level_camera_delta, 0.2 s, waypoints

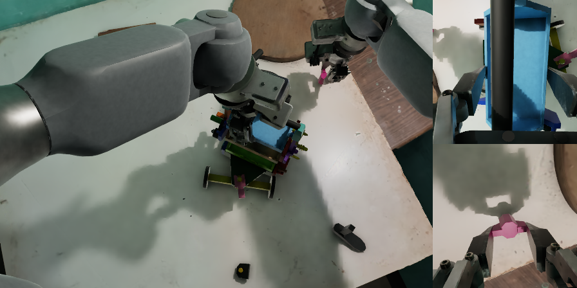R 271 877 493, -2 99 11, -9 -11 99, 38. L 86 722 297, 31 95 5, -44 19 -88, 65. Camera 922, 0 94 33, 100 0 0

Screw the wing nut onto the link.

R502477484511492505462 L500500500500500500459
